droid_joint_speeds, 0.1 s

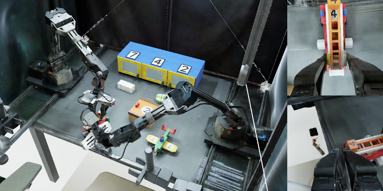R joints 41 49 -21 -78 51 105, -302 114 67, 24 86 -45, 96 -26 1, 4. L joints -17 14 20 154 -55 -92, -184 116 63, -36 2 -93, 3 100 1, 35. Camera -963 -468 1076, 67 30 -68, 41 -91 0

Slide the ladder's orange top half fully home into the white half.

[-0.01, -0.03, 0.03, -0.01, -0.01, 0.00, 0.95, 0.00, 0.00, 0.00, 0.00, 0.00, 0.00, 1.00]
